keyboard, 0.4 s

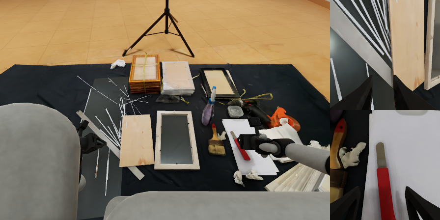R 397 666 454, -4 76 65, 100 1 5, 57. L -291 679 430, 58 70 41, 76 -65 3, 26. Base. Camera 748, 1 71 70, 100 -1 0

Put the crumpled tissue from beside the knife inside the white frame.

R> a3 z2 L> d7 r34 s24 k2 e1 j3 z56
